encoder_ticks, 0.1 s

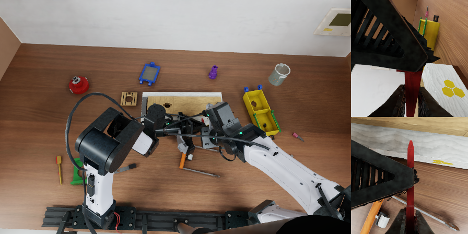R joints 32 77 47 -33 2 21, 271 -85 115, 42 21 -88, 22 -97 -13, 6. L joints -29 116 38 66 50 92, 305 -66 104, 18 -97 -14, -17 10 -98, 11. Camera -32 33 836, 45 0 -89, 3 -100 2
2416,2921,2586,1676,2074,2284,6,1719,3373,2475,2797,2620,3090,11

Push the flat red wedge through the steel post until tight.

2416,2921,2586,1676,2074,2284,0,1719,3373,2475,2797,2620,3090,27
